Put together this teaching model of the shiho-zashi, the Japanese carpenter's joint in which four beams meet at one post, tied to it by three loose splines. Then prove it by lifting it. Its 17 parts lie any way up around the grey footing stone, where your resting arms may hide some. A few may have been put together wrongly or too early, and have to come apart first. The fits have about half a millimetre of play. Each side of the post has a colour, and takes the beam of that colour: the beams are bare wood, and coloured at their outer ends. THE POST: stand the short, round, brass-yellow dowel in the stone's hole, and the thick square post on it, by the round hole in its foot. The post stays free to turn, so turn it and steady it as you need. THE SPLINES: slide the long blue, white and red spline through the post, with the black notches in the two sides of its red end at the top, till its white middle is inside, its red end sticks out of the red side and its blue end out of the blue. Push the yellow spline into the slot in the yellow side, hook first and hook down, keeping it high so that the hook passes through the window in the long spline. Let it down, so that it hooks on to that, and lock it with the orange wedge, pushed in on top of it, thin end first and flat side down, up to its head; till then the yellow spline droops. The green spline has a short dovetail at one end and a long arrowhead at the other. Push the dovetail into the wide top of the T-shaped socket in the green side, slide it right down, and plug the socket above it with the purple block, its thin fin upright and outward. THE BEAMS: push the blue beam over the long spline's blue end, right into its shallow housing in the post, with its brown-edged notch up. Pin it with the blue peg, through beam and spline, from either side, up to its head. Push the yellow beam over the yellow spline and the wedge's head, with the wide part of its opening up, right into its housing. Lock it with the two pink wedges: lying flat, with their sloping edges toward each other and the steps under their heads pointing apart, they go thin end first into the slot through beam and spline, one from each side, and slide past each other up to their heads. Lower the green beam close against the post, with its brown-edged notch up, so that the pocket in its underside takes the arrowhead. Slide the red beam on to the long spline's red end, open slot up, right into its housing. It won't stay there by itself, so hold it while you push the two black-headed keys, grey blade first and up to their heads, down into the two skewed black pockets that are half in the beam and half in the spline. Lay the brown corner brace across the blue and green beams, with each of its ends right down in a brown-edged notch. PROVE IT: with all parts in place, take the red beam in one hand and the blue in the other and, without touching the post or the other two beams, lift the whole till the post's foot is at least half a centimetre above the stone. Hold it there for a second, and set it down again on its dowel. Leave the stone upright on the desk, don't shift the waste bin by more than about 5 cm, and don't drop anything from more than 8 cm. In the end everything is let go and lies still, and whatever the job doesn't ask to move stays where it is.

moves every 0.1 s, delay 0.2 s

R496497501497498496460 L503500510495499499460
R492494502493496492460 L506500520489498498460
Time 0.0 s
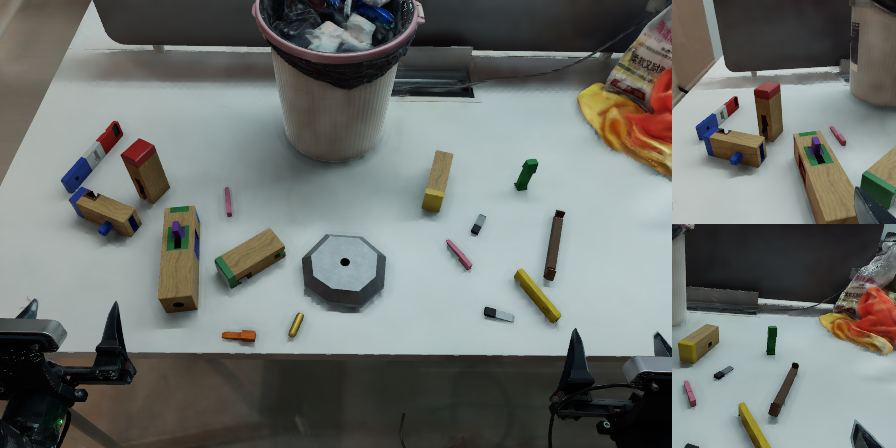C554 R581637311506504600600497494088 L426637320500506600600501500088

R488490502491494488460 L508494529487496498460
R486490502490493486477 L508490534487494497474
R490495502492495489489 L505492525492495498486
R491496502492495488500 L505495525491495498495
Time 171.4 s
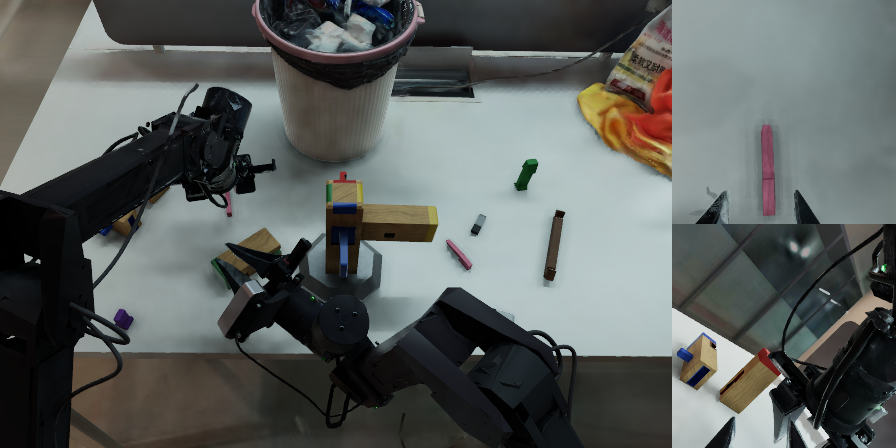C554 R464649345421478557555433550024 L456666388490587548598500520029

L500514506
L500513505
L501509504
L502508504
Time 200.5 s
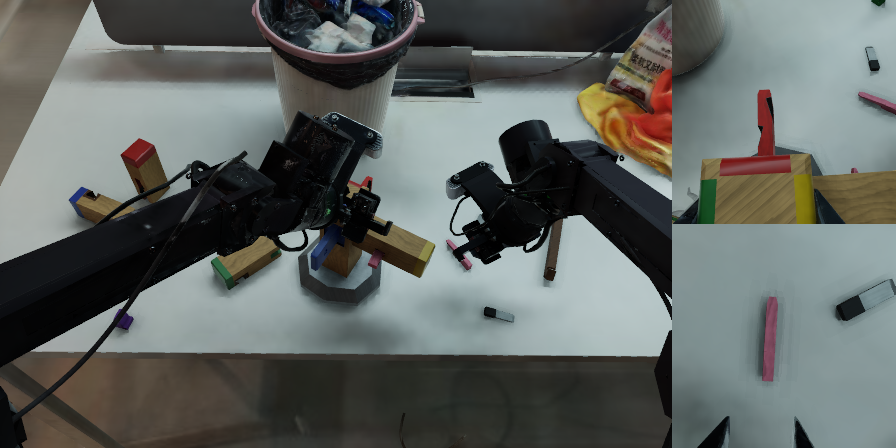C554 R557662356487597523587500549029 L505634358535570562587500450048

L502500500
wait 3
L501500500
L500500500
L500500500500500500528
L499500500500500500528
L500498501500500500521
L501495502
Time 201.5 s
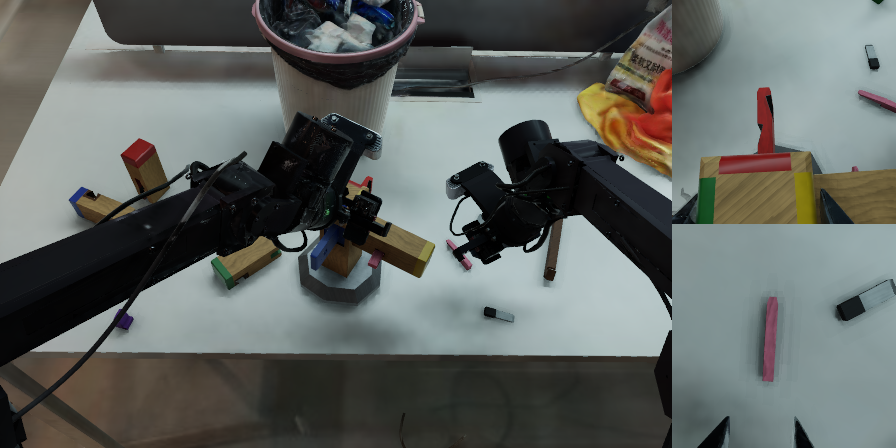C554 R557662356487597522587500549029 L505635357535571561586500449063

L502494502
L502493502
L502493502
L502495501
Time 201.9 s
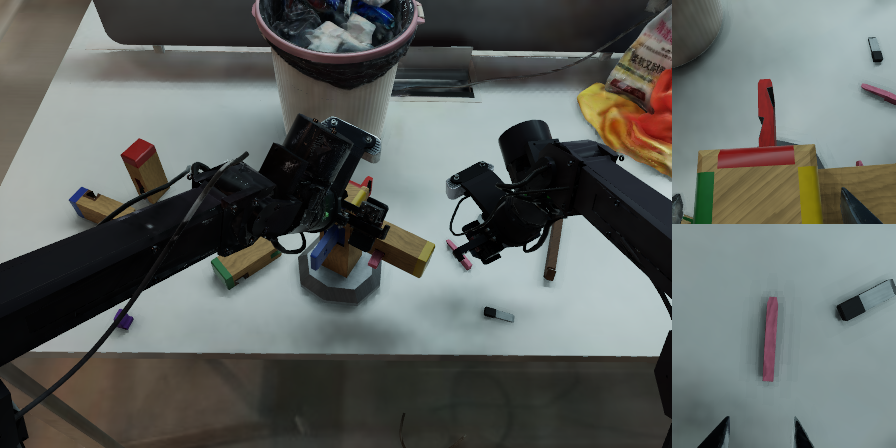C554 R557662356487597522587500549029 L504636357535572560586501449075

L501496501
L497486495
L494475488
L492475475496500502500
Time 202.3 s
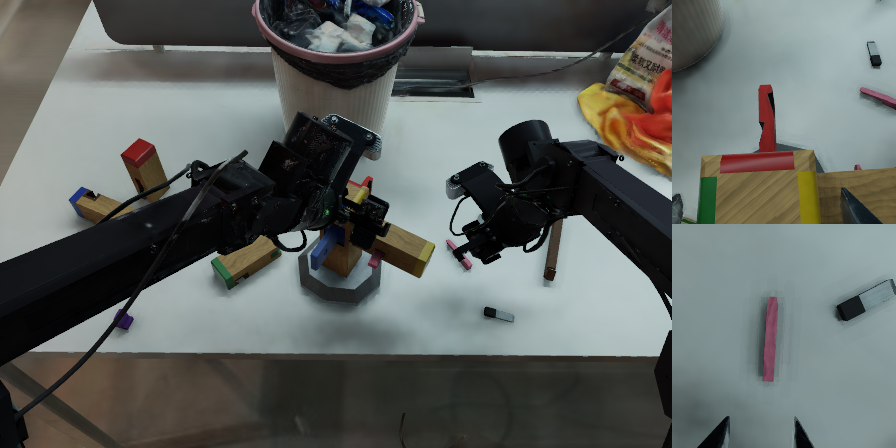C554 R557662356487597522587500549029 L504635358535571561586501449075

L494482466490501504500
L495495473490500504500
L496503474488500506462
L499506471485500508462
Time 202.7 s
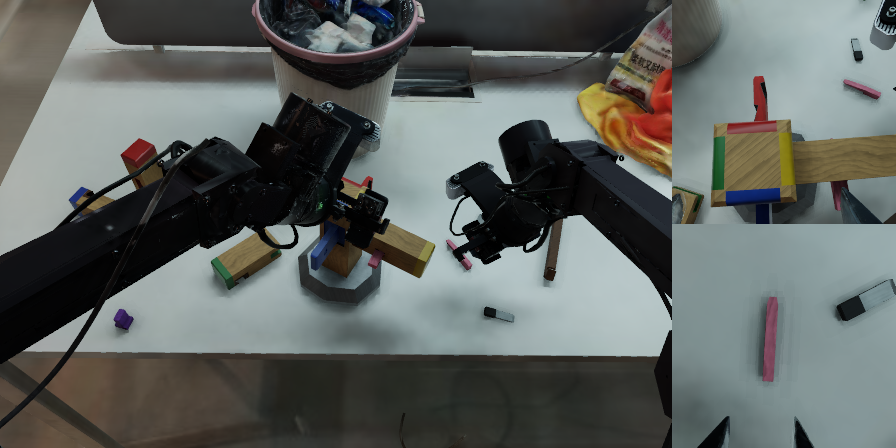C554 R557662356487597522587500549029 L503625350535574557586499449075

L507509473482501509475
L512515478480500510494
L514519488483499510500
L513519492486499509500
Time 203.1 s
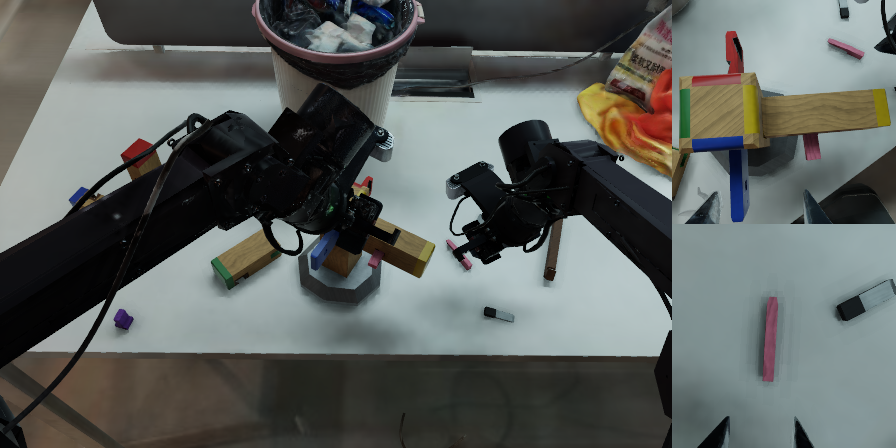C554 R557662356487597522587500549029 L505625342529585544586498448038

L510517495489499507500
L507514495491499506500
L505512495493499505500
L503511495494499504500
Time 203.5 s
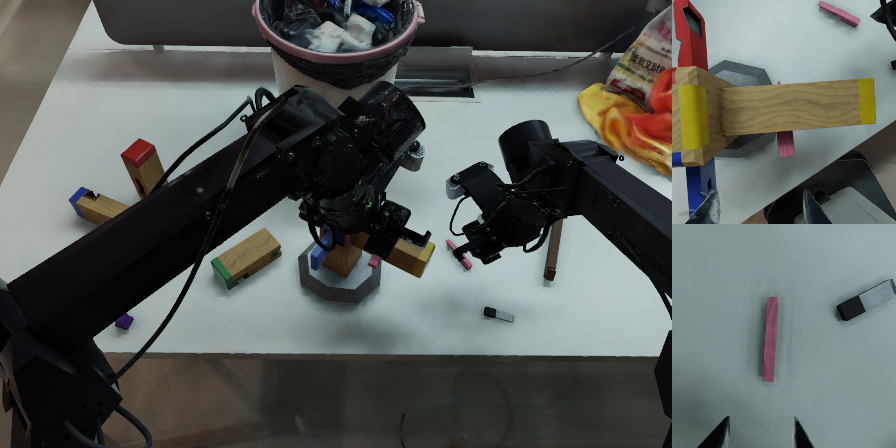C554 R557662356487597522587500549029 L510630341520593531586498449038

L502510495495500504500
L502510495495500504500
L503510495495500504500
L503510495495499504500
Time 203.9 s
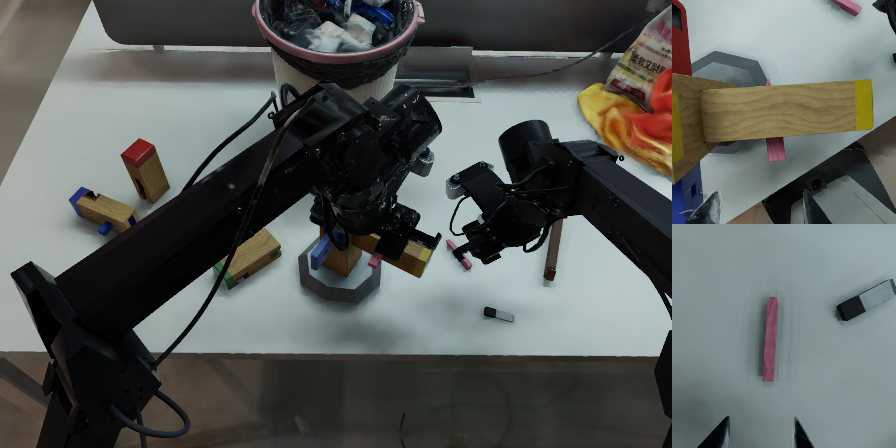C554 R557662356487597522587500549029 L513632341517595527586499450038

L500508495497499503500
L498505495498500503500
L498502497
L498501498
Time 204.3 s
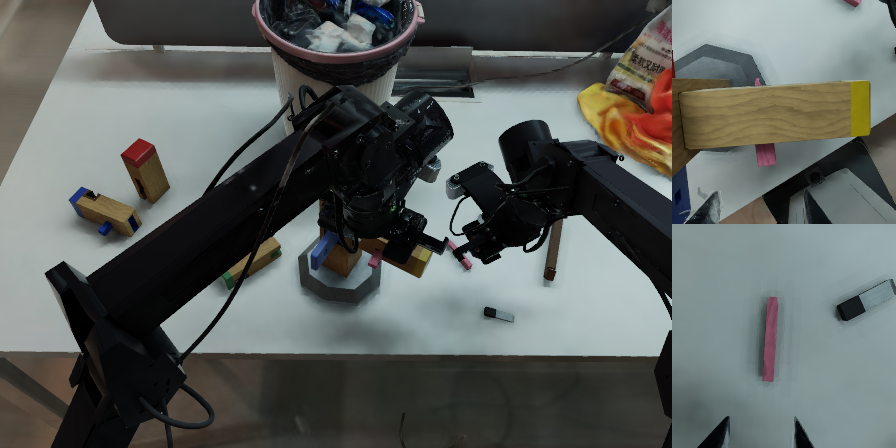C554 R557662356487597522587500549029 L514635340514596524587499450038

L497504497
L497505497
L498503498
L498502499
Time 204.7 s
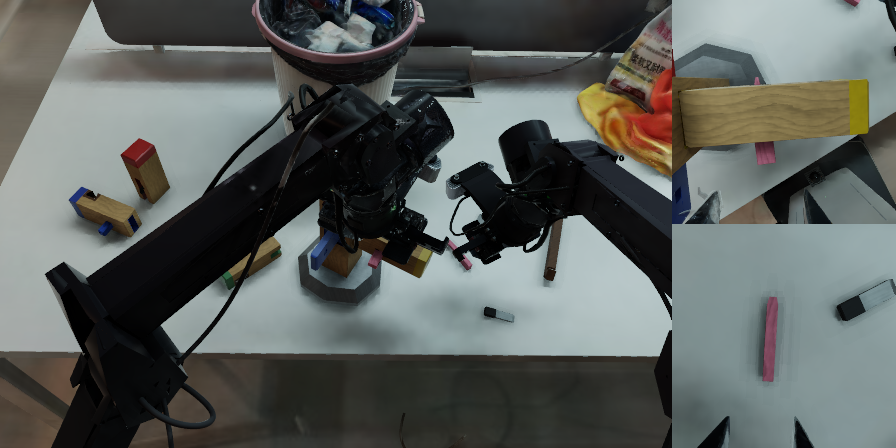C554 R557662356487597522587500549029 L514635340514596524587499450038

hold
hold
hold
R499511502 L501509502500498499500
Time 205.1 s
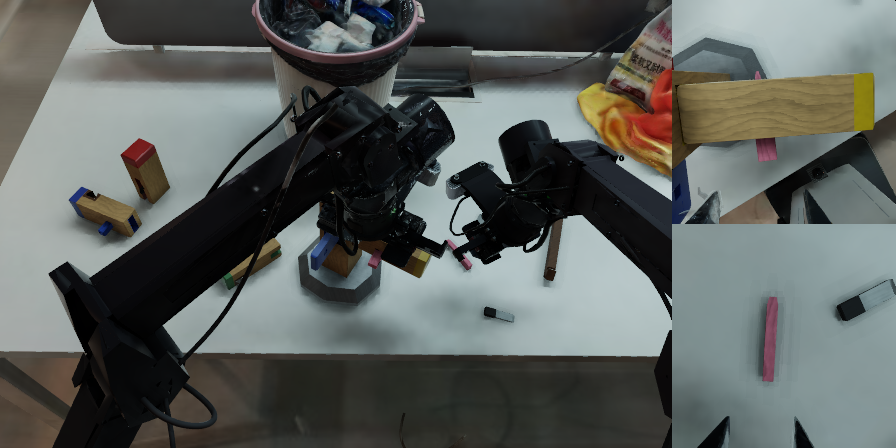C554 R557662356487597522587500549029 L514635340513596523587500450038

R498522504 L502518503500497499500
R498520503 L503513505501497498500
R498517503 L503507506502497497500
R498514505 L503505506502498497500
R499516504 L502507505502498498500
